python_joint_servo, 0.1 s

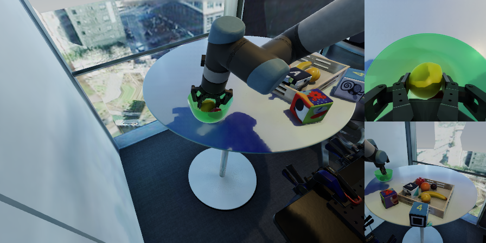R joints -165 -66 110 -148 -94 46, 563 270 40, 26 0 -97, -51 -85 -14, 47. Camera 150 525 463, 66 -24 -72, -42 -90 -9
arm.servo_j([-2.885, -1.155, 1.920, -2.591, -1.637, 0.809])
arm.gripper.move(0.047)

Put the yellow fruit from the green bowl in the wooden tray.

arm.servo_j([-2.883, -1.165, 1.919, -2.578, -1.638, 0.811])
arm.gripper.move(0.008)
